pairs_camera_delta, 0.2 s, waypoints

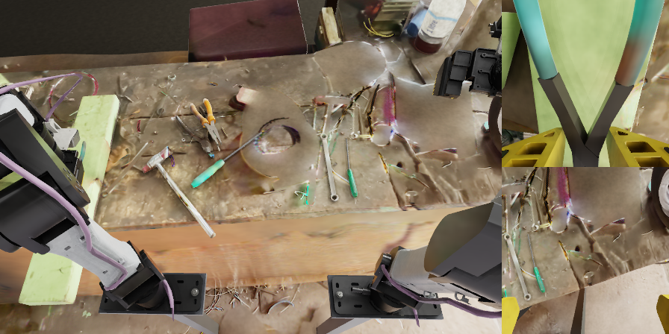R 366 -115 528, 16 9 98, 96 21 -18, 94. L -408 34 729, -11 52 85, 99 -1 13, 28. Camera 710, -4 -51 -86

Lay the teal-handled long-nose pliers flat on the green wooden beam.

R: position x=+0 y=+0 z=+0 rotation rx=+0.0 ry=+0.0 rz=-0.1 grip=+1 | L: position x=+3 y=+13 z=+22 rotation rx=-1.1 ry=+2.7 rz=+1.5 grip=-28
